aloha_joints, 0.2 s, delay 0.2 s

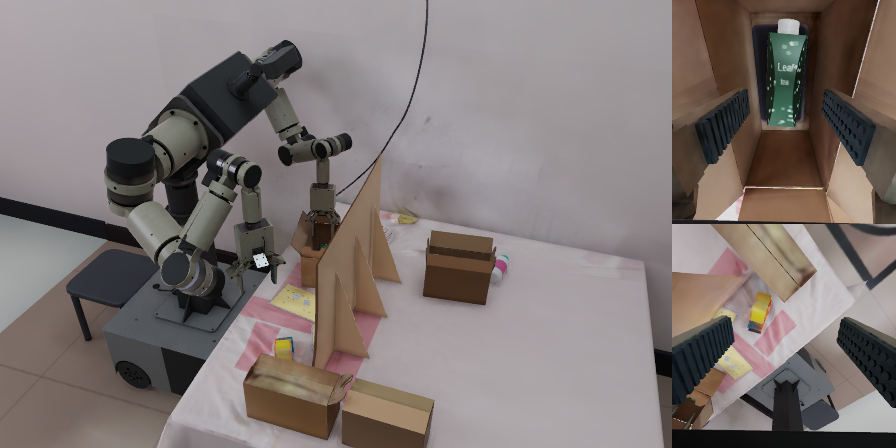R joints -148 -61 47 105 88 -132 -65, 329 -438 382, -1 -1 -100, -69 -72 2, 76. L joints 10 105 109 79 -2 -114 54, 274 141 145, 1 -7 -100, 98 20 0, 56. Camera 886 -1413 1325, -28 78 -56, 94 34 0
[0.167, 1.838, 1.896, 1.382, -0.040, -1.997, 0.935, 0.74, -2.578, -1.073, 0.815, 1.837, 1.539, -2.312, -1.136, 1.00]

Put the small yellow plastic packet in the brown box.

[0.125, 1.872, 1.889, 1.390, -0.028, -2.055, 0.924, 0.99, -2.578, -1.073, 0.815, 1.837, 1.539, -2.312, -1.136, 1.00]
